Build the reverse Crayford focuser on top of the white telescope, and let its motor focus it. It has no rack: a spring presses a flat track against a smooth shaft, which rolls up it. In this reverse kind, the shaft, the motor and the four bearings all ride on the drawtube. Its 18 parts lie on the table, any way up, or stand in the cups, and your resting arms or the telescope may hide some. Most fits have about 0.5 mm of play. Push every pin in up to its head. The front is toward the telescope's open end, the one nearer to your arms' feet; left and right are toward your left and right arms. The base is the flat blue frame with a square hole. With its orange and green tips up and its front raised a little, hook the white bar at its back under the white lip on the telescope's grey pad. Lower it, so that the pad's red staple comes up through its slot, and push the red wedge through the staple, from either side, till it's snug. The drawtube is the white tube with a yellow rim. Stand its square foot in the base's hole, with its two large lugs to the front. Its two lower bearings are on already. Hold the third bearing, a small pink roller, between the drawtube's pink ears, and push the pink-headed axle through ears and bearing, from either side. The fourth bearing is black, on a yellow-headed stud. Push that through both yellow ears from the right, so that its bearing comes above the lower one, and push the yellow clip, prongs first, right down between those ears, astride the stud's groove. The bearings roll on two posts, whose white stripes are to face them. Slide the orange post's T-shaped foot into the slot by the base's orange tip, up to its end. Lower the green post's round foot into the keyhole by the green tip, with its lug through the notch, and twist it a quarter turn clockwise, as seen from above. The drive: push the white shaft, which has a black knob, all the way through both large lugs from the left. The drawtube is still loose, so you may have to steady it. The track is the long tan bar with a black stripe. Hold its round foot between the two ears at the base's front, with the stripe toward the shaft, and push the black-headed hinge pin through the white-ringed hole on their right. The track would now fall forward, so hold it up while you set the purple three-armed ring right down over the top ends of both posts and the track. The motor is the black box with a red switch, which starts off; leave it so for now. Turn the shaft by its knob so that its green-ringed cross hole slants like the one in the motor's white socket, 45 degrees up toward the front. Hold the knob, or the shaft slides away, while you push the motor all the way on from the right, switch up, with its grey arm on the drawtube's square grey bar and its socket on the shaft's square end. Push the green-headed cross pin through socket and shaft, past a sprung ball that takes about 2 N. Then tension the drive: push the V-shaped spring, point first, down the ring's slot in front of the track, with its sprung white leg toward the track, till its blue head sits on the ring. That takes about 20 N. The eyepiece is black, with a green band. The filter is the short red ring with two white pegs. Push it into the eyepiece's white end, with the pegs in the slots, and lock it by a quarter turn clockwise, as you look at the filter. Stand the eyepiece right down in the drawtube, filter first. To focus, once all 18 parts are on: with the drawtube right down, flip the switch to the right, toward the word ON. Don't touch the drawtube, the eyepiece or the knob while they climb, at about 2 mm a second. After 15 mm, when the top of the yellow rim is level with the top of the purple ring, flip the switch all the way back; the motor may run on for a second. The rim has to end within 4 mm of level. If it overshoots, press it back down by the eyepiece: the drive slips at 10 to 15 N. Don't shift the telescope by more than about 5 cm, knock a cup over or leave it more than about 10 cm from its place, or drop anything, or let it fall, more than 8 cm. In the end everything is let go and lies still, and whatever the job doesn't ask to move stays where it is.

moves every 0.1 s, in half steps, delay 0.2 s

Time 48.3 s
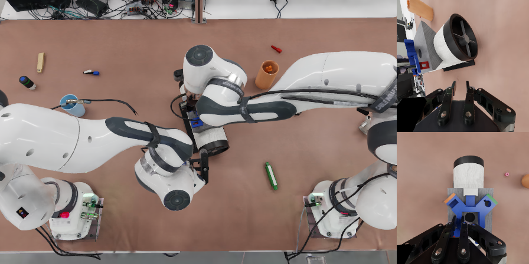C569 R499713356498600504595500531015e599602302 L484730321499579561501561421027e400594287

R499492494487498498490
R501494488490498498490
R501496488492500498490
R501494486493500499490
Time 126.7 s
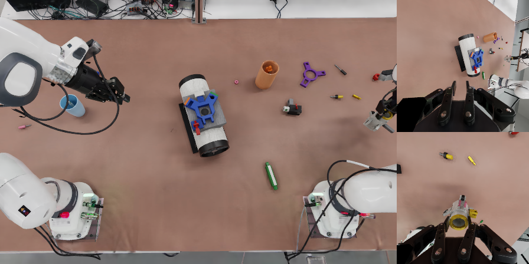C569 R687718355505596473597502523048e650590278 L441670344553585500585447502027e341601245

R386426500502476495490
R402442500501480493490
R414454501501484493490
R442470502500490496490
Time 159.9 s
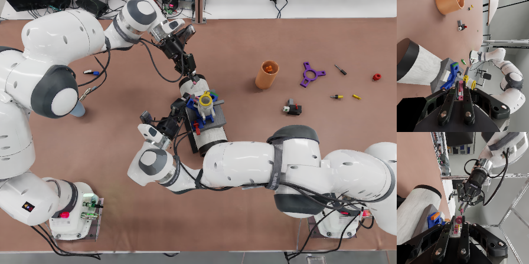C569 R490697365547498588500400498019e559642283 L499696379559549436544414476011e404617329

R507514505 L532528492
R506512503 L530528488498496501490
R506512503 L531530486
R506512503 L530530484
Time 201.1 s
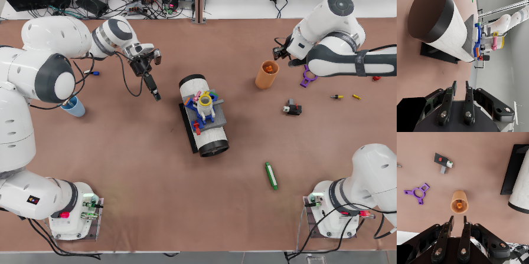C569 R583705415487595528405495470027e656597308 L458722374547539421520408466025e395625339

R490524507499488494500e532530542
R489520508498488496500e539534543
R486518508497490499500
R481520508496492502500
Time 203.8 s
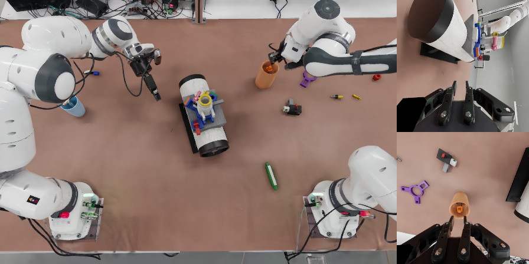C569 R582714416490597524407500463027e661605319 L458722374547539421520408466025e395625339

R483514511478500496500e502542555
R478516510476498502500e510550561
R477520508475498504500
R481524510472498503500
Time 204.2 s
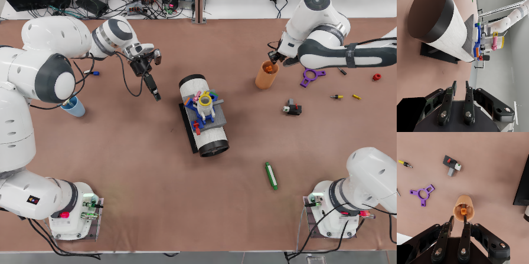C569 R584715418500599517407506465027e659607323 L458722374547539421520408466025e395625339

R479526511471498502500
R477520508477496503500e503556557
R475512504484540509500e497536538
R476506502490586512500
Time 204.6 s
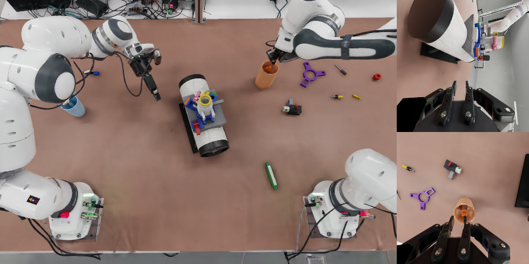C569 R585718419503600507406506466027e659613330 L458722374547539421520408466025e395625339

R482504501494622510500
R483500498496636509500
R484494500499642507500
R490488503502646504500e461468482
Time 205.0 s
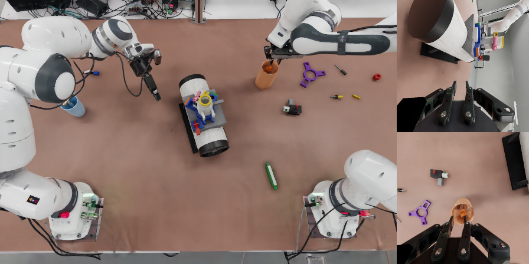C569 R583720419501600500402501517027e658615333 L458722374547539421520408466025e395625339

R497484504503646501500e458464477
R497482504503648501500
R498484501503648501500
R498486501503648501500
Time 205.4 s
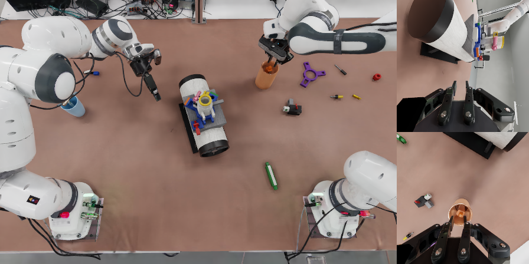C569 R582721419501600500434501575027e654614333 L458722374547539421520408466025e395625339

R498484501503648501500e461466473
R500482500504648500500e466470475
R500484500503648501500
R500488500504650503500
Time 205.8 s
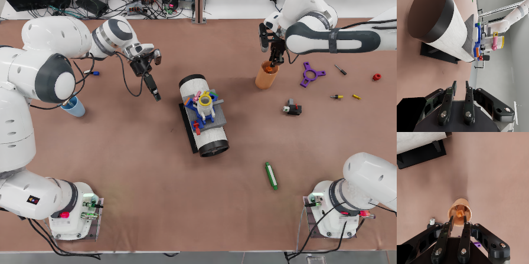C569 R582721420501600499506501600027e649611331 L458722374547539421520408466025e395625339

R500488500504650503500
R498486501505648502500e476476477
R500482500505602502500e486480478
R500482500505560502500
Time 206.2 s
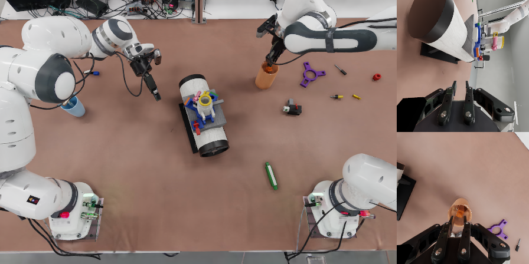C569 R582721420502600498581500559027e646609330 L458722374547539421520408466025e395625339

R500484500504528503500
R500486500504512503500
R500486500504506503500
R500486500
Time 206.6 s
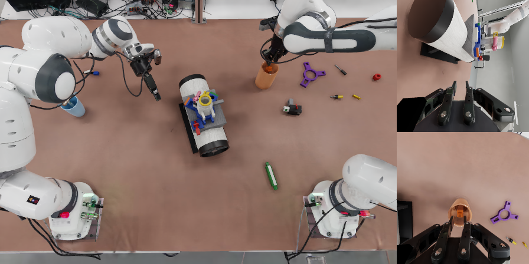C569 R582721419502600499592499538027e645609329 L458722374547539421520408466025e395625339

R500486500
R502488499
R504490498
R505494497
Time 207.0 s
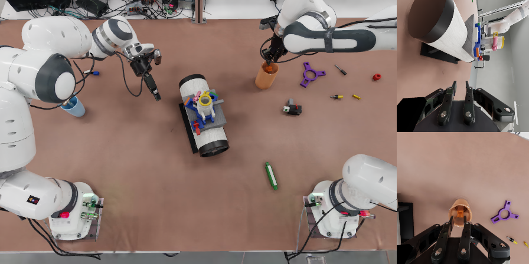C569 R582720420501600500593499537027e645608329 L458722374547539421520408466025e395625339

R504498498
hold
hold
R498504501
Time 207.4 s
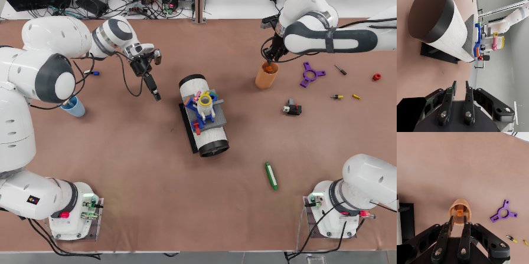C569 R582719419501600501594499535027e644607327 L458722374547539421520408466025e395625339

hold
hold
hold
hold
hold
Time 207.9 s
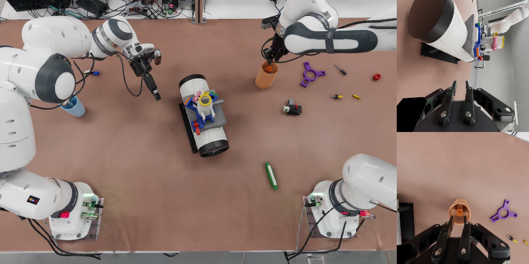C569 R582719419501600501593499536027e644606327 L458722374547539421520408466025e395625339

hold
R496514502
R496528502
R496540502
R495546503e523530531
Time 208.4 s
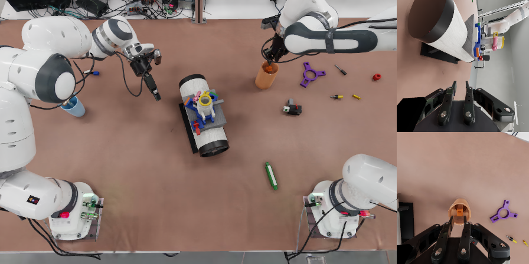C569 R583719419501600501593499536027e644607327 L458722374547539421520408466025e395625339

R493542504e526532531
R490538507
R491532509
R492528511
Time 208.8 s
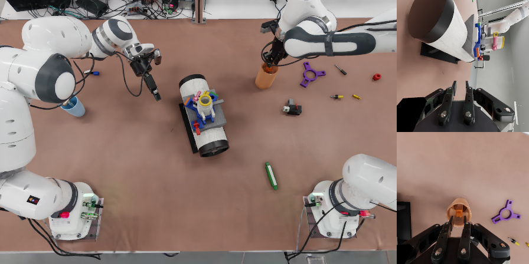C569 R583724418501600499593499537027e645608329 L458722374547539421520408466025e395625339

R495518512
R497518511e527526522
R497518511e527526522
R496518509
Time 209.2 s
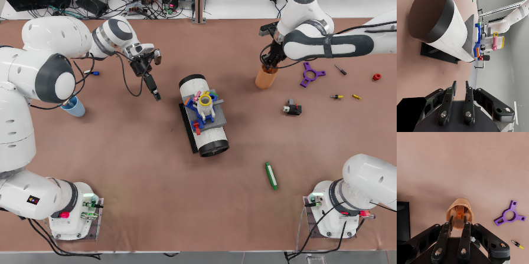C569 R582727418500600499593500538027e647610331 L458722374547539421520408466025e395625339

R498520508
R498516508
R496510509
R496506509
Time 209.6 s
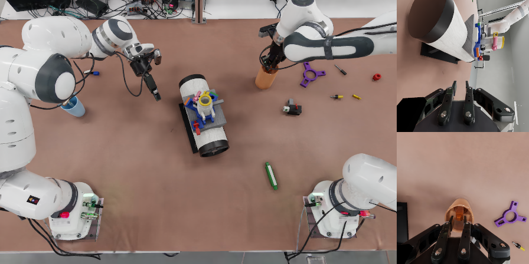C569 R582729418500600499593500538027e648612332 L458722374547539421520408466025e395625339

R497504511
R496504509
R498504508
R498502505
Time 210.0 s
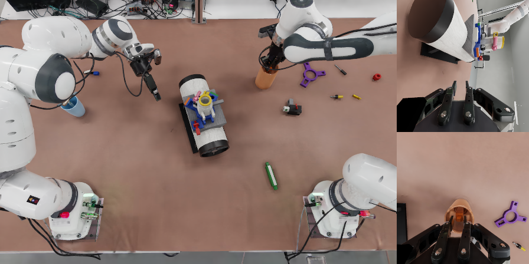C569 R582730419501600500593499537027e649613333 L458722374547539421520408466025e395625339

hold
hold
hold
R503498496
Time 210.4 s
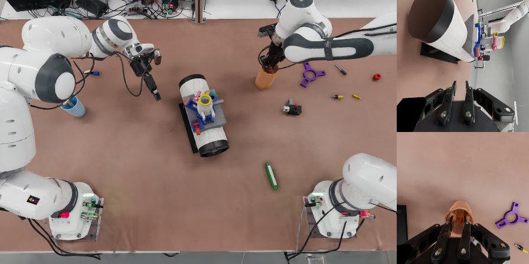C569 R582731420500600501593500536027e650614334 L458722374547539421520408466025e395625339

hold
hold
hold
R502500499501500502473
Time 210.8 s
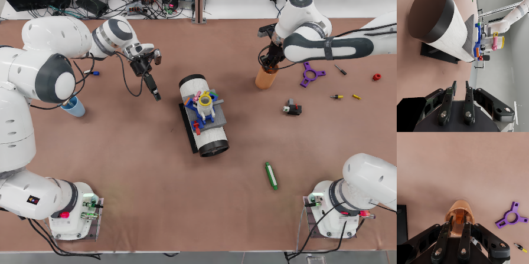C569 R582730420500600500593500536027e650614334 L458722374547539421520408466025e395625339

R502500499501500502473
R502500499501500502474
R502500499501500502488
R499500498501500502488
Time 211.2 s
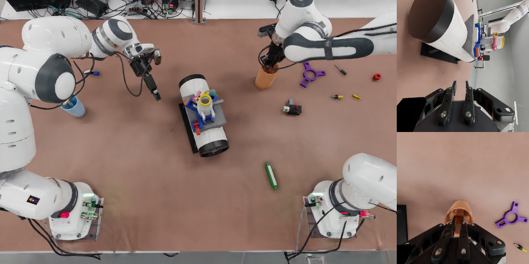C569 R582730420500600500593500536013e650614334 L458722374547539421520408466025e395625339

R499500498501500502488
hold
hold
hold
hold
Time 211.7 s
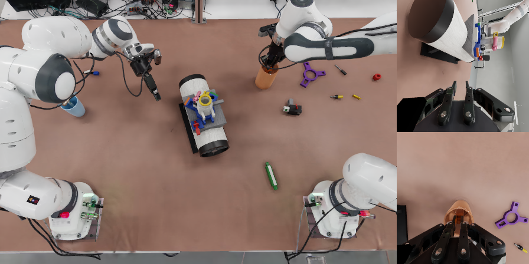C569 R582730420500600500593500536013e651614334 L458722374547539421520408466025e395625339

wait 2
R499490498
R499480498
R499458498
R502440499
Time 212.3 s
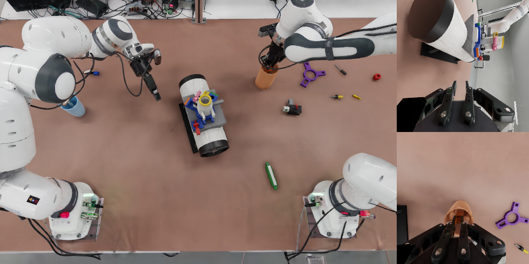C569 R582730420499600501593501536013e651614334 L458722374547539421520408466025e395625339

R505424497
R510416497e500472470
R512414496497498495490e498474471
R510414497495498496490
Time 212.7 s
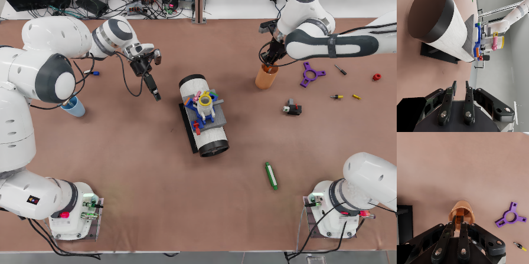C569 R580724420498600502594501535013e651612332 L458722374547539421520408466025e395625339

R507416501
R505416502
R505436502
R504458500
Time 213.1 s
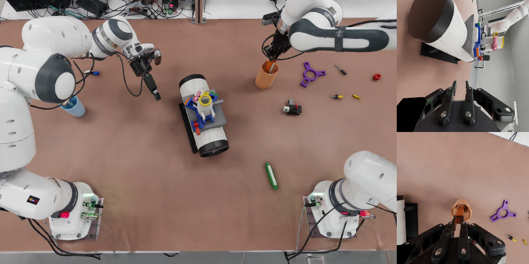C569 R581713419499600502593500536013e652609328 L458722374547539421520408466025e395625339

R504476500
R504484498
R502486499
R502486499
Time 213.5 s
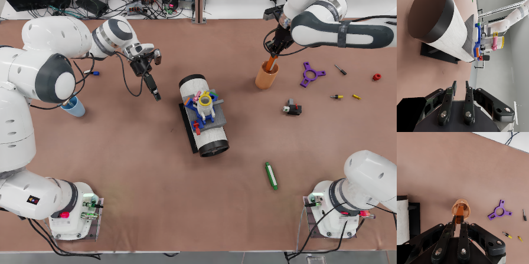C569 R581708420500600502593499536013e651607326 L458722374547539421520408466025e395625339

R501486502
R501488502
R499492503
hold
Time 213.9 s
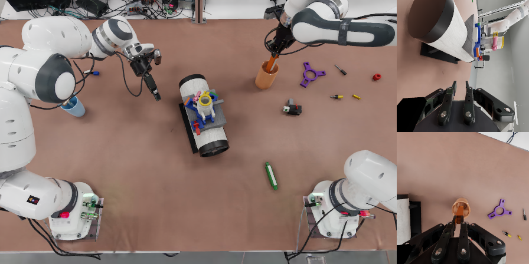C569 R582707419499600500593501536013e651607326 L458722374547539421520408466025e395625339

hold
hold
hold
hold
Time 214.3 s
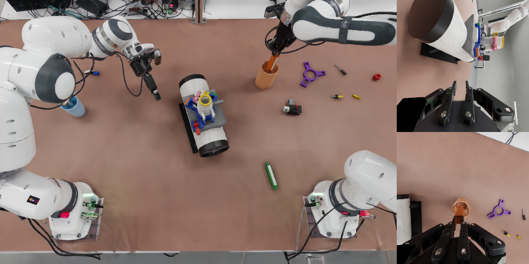C569 R582706419500600500593500536013e651607326 L458722374547539421520408466025e395625339

hold
hold
hold
R501480502
R500458500
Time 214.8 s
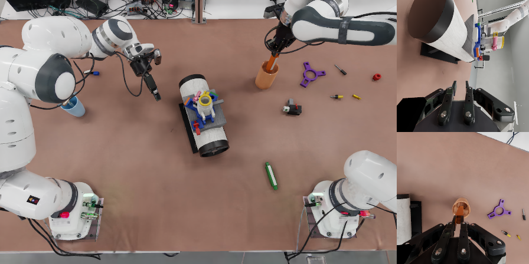C569 R582706419500600500593500536013e650607326 L458722374547539421520408466025e395625339

R499430498503500501490
R495410496505498502490
R495384491511496503490
R498364488515494503490
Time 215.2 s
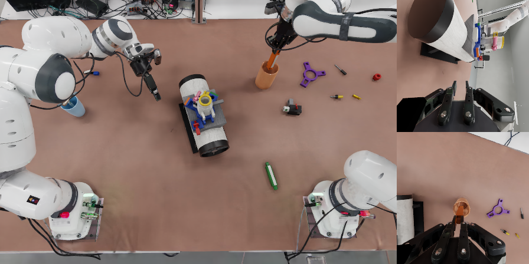C569 R580699420499600500593501536013e649605323 L458722374547539421520408466025e395625339

R498354483518494504490
R496352480520492503490e496454416
R489358476519492501490e494460421
R482362471519492501490
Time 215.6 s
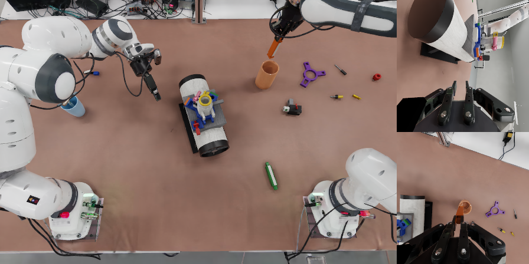C569 R577680419495600507592502538013e648600315 L458722374547539421520408466025e395625339

R471366468519490501490
R465368464519490501490
R455374458519490501490
R450378457521490500490
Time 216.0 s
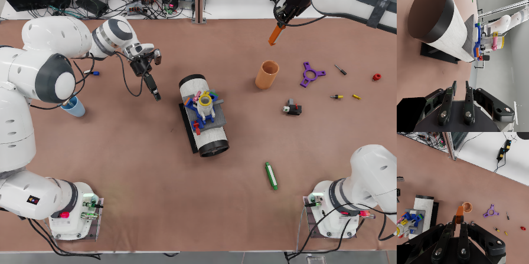C569 R571656413493598517590499544013e647594305 L458722374547539421520408466025e395625339

R441384454520490499490
R438390452521492498490
R431398448520492496490
R426406447521492493490e464488471
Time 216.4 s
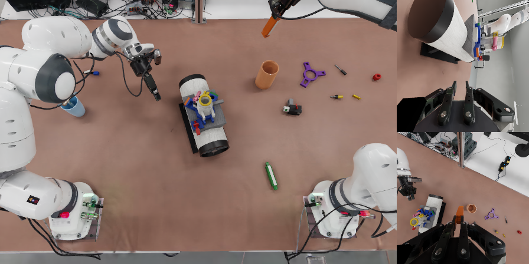C569 R560641404491597523586496550013e646593301 L458722374547539421520408466025e395625339

R432424453519492492490e455488472
R438440461518494491490
R442454468515498490490
R465468485512500493490
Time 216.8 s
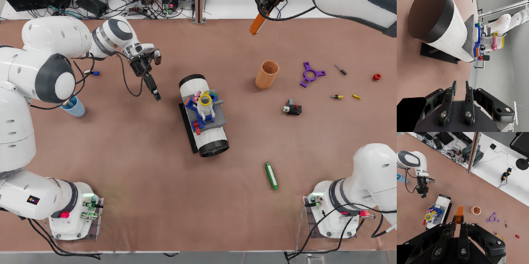C569 R545627392490595529581491558013e641592298 L458722374547539421520408466025e395625339

R461472482509500495490
R452474474507498496490
R442472463504496495490
R454474473505496497490
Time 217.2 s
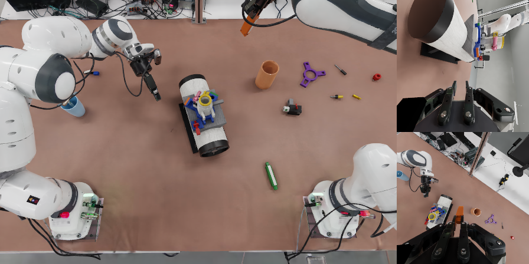C569 R538625387493594532579486560013e635591295 L458722374547539421520408466025e395625339

R449480473506496494490
R445488473505494493490
R436492466503492494490
R453490480504494495490
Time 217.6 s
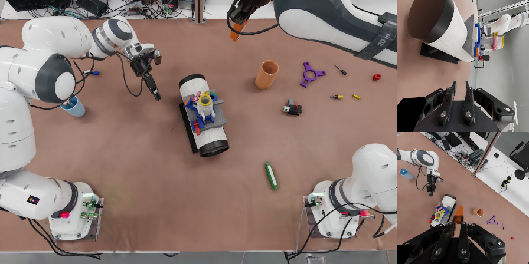C569 R527624379493594532576484563013e628591292 L458722374547539421520408466025e395625339

R451496481503494494490
R450504479502492492490
R443508474501490493490
R457504487503494494490
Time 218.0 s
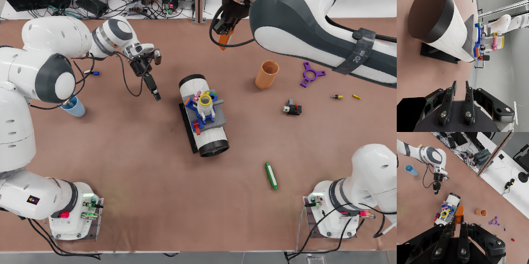C569 R518625372495595531572482567013e620591289 L458722374547539421520408466025e395625339

R455512488503494494490
R452520487501494493490
R448528483496492493490
R461520496500494496490
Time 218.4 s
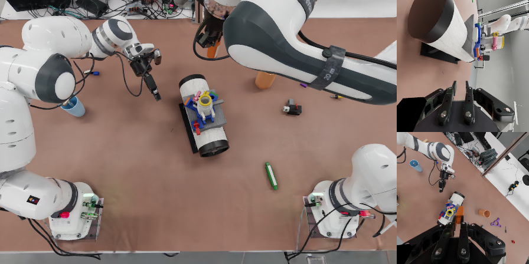C569 R509630365496595529568481571013e612593286 L458722374547539421520408466025e395625339

R462528502500494496490e452518496
R463538504497494495490
R456548499495492496490
R468534508498494496490
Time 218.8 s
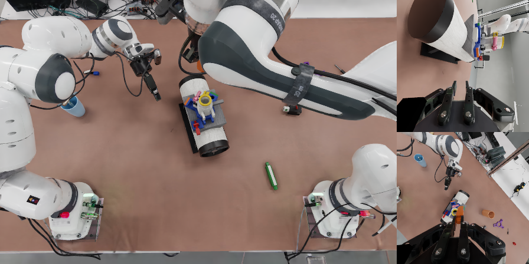C569 R502635360498596527564481574013e605595283 L458722374547539421520408466025e395625339

R469540510496494497490
R466548509495494498490
R464560508493492499490
R472544515496494500490
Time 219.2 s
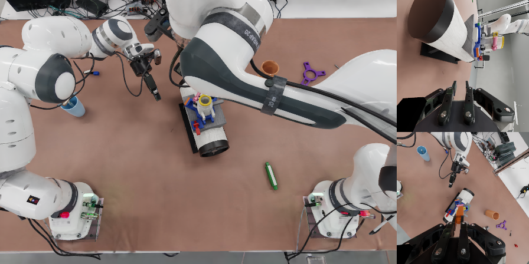C569 R496644356500597522560482578013e599597282 L458722374547539421520408466025e395625339

R474552519496494500490
R475560520494494501490
R476562519492494502490
R480562522492496502490
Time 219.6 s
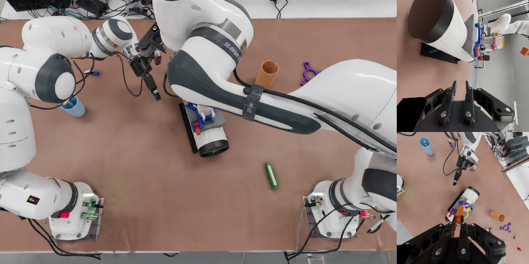C569 R491655353502599517555485582013e593601282 L458722374547539421520408466025e395625339

R487558523495496503490
R492548523495496503490e496504522
R496540522496496505490e502500521
R498532522494498506490
